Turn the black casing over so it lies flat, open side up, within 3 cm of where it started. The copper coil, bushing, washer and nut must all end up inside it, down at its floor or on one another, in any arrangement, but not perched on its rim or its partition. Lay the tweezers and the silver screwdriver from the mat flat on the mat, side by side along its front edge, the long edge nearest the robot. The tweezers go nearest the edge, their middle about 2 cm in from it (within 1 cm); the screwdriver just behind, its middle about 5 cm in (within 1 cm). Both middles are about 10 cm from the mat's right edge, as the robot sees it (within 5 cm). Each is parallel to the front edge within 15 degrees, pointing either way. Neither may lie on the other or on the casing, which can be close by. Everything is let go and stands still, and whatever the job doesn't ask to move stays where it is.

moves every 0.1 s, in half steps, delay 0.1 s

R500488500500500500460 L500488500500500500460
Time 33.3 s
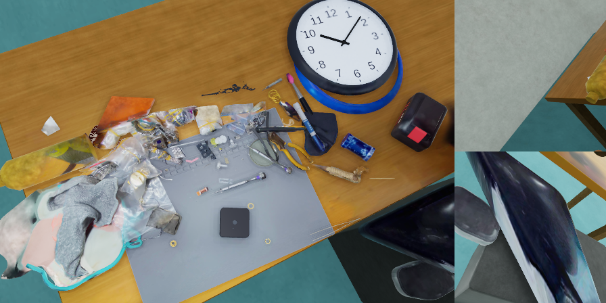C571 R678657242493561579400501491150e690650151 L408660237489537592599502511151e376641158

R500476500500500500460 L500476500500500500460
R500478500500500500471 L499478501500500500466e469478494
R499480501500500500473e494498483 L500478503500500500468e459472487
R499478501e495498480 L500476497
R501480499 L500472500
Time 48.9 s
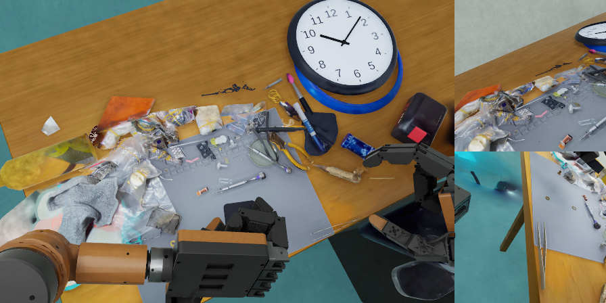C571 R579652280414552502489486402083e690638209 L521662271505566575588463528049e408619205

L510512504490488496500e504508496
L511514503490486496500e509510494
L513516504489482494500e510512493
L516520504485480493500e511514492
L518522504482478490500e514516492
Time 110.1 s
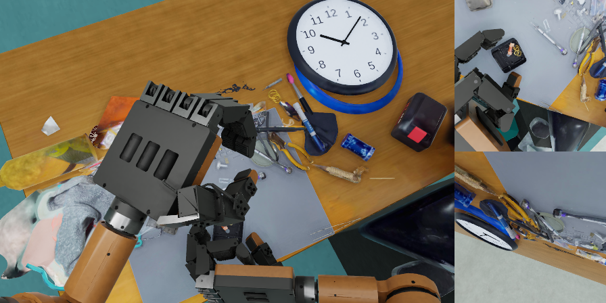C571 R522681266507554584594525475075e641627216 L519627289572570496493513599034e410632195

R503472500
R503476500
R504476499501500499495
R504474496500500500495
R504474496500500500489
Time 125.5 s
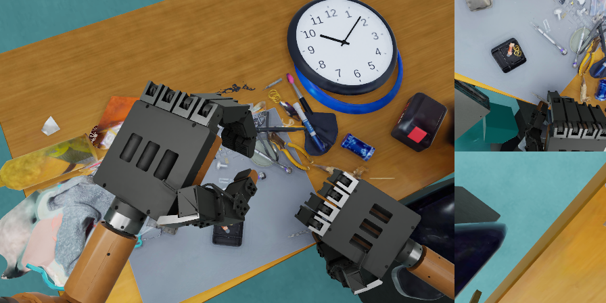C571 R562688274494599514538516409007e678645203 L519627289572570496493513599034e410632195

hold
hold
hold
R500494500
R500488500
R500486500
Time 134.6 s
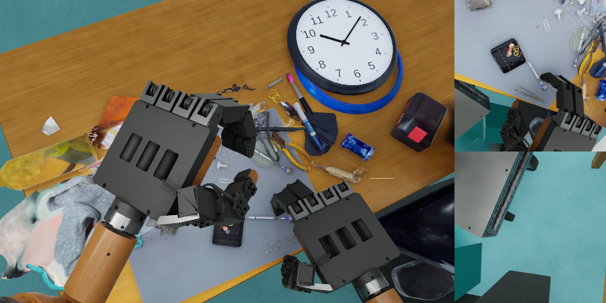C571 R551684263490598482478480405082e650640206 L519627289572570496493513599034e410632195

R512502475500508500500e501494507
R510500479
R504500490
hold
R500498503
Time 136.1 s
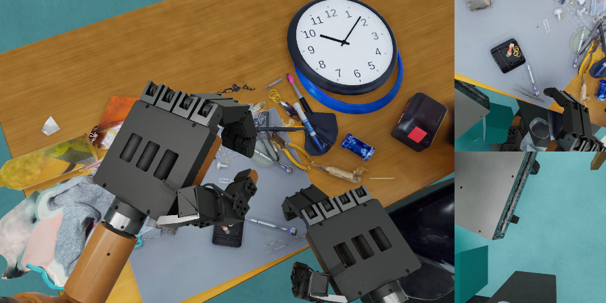C571 R553674261489598482475480405081e650636211 L519627289572570496493513599034e410632195

R506474503
R503486503
R500496500
hold
hold
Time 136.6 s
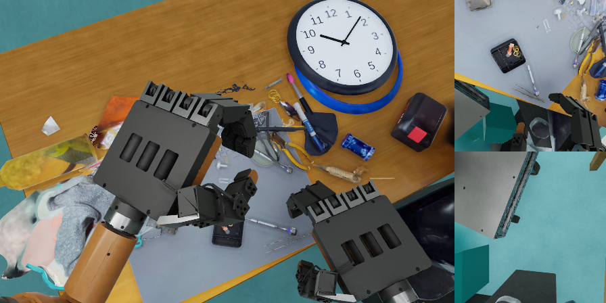C571 R554670262489598482475480405081e650635213 L519627289572570496493513599034e410632195

R496504504503502500500e494498497
R483514511509500497500e482494498
R469524522516496493500e470486501
R462528532523494489500e460480500
R460524539527492487500e455478497
R461516544530492488500e453476495
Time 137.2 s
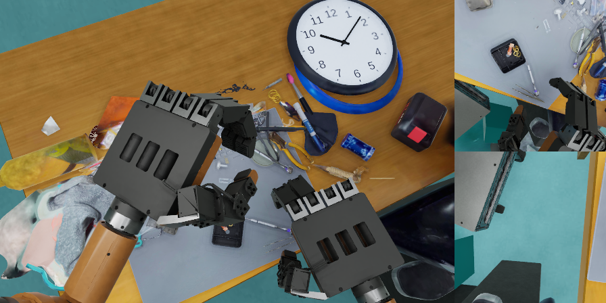C571 R545676269496600499477498403082e643631212 L519627289572570496493513599034e410632195

R467508544527492487500e458478494
R474500537523492489500e468482495
R486498523514494494500e480488497
R494498508506498497500e493496499
hold
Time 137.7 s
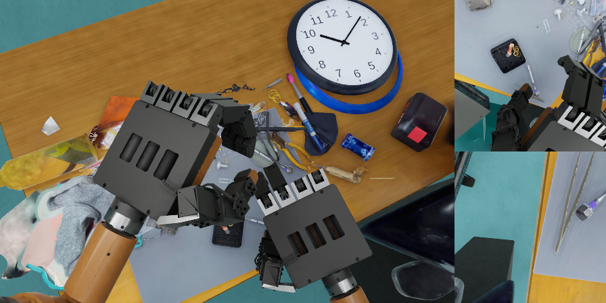C571 R540677277503599515483516403082e635627211 L519627289572570496493513599034e410632195

hold
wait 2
R500512500500500500495
R501524501500500500495
R501526501500500500489
R500516500500500500495
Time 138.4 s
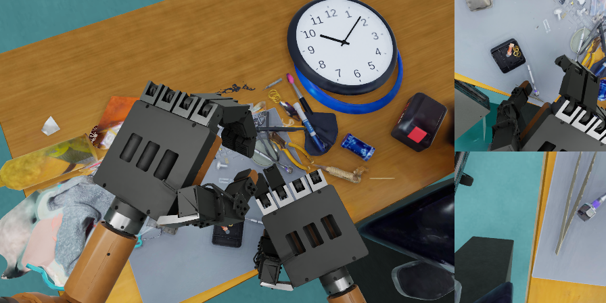C571 R540680277503599515483516403067e634628210 L519627289572570496493513599034e410632195

R500516500500500500489
R500518500500500500489
R501512499500500500489
R500512500500500500495
R500514500500500500489e492492500
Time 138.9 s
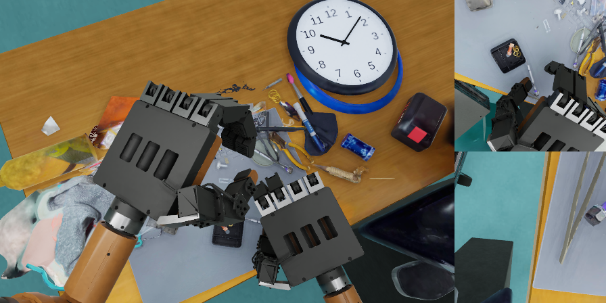C571 R540684277502599515483516403050e633628208 L519627289572570496493513599034e410632195

R500512497500500500489e491492503
R501508501501500499496
R500510500500500500495
R500506500
R500506500500500500494
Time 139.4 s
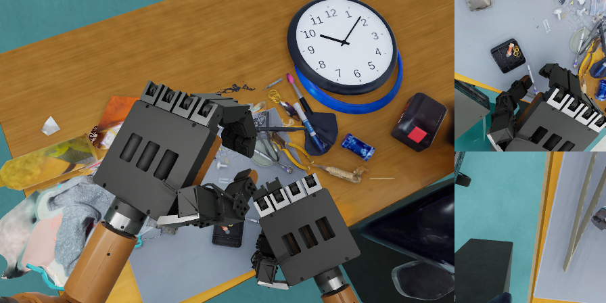C571 R540686277502599515483516403034e631627207 L519627289572570496493513599034e410632195

R500506500500500500493
R500506500500500500493
R500508500500500500494
R501506499499500499493
R501504499499500499494
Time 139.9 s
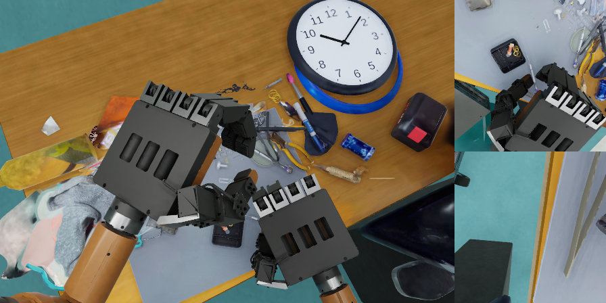C571 R540688277503599515483515403016e630628206 L519627289572570496493513599034e410632195

R500502500500500500494
R500500500500500500495
hold
hold
hold
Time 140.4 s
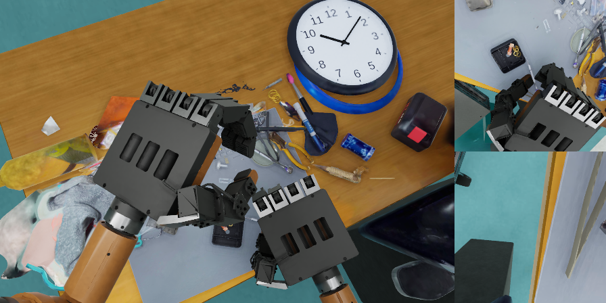C571 R540688277503599515483515403008e631627207 L519627289572570496493513599034e410632195

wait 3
R500494500
R500486500
R500482500
R500482500e504488518
R499490501e500488514
R499496501
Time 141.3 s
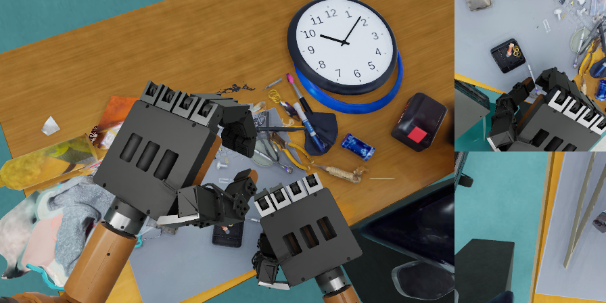C571 R540685277503599515483515403008e632626209 L519627289572570496493513599034e410632195

hold
hold
R500500500500500500525
R500500500500500500525
R500500500500500500508
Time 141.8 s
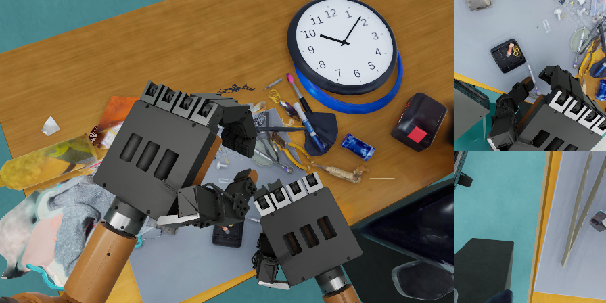C571 R540685277503599515483515403034e632626209 L519627289572570496493513599034e410632195

hold
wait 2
R500506500
R500512500
R500514500
R500512500
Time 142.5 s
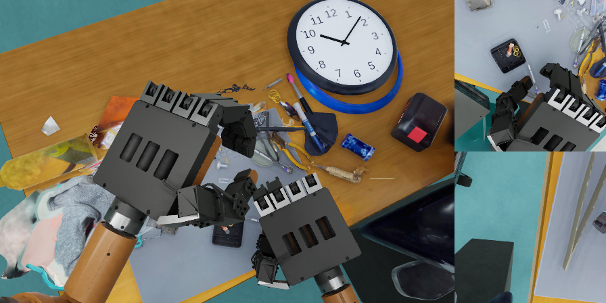C571 R540686277503599515482515403034e631626208 L519627289572570496493513599034e410632195

R500508500501500499495
R500508500501500499495
R500508500500500500491
R500508500500500500492
R501506499500500500494
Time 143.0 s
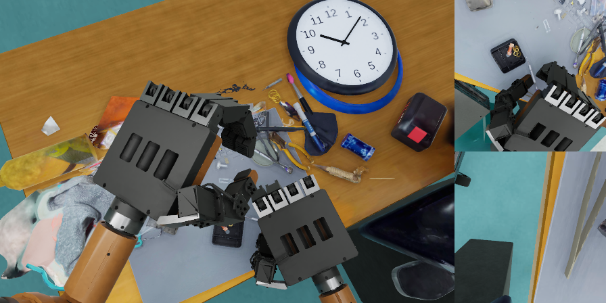C571 R540688277503599516483516403019e630626207 L519627289572570496493513599034e410632195

R501504499500500500495
R500502500500500500492
R500500500500500500494
R500502500
hold
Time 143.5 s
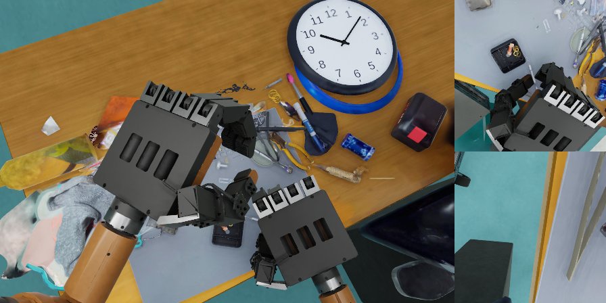C571 R540689277502599516483516403008e630627207 L519627289572570496493513599034e410632195

R504500501500498500500
R507500504
R510500504500496500500
R508500503e517496520
R508500506e510494516
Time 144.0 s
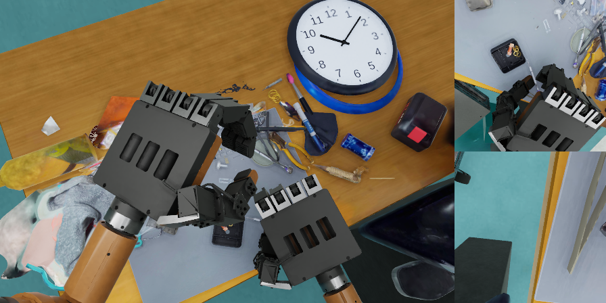C571 R541689277502599515485515402007e633627209 L519627289572570496493513599034e410632195

R506500506501498499500
R506500503
R506500503500494500500
R504500501500490500500
R507500501500490500500
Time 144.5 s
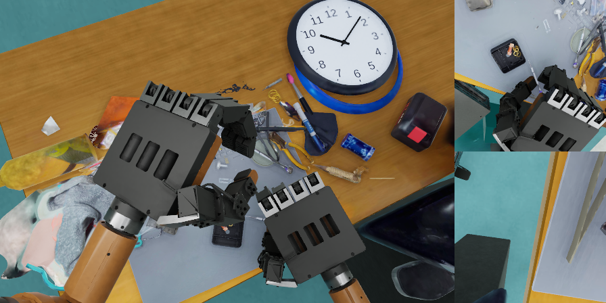C571 R543688278501599516490516402007e637627213 L519627289572570496493513599034e410632195

R507502501500490500500
R506502503500490500500
R506500503499490499500
R508500503500490500500
R507500504500490500500
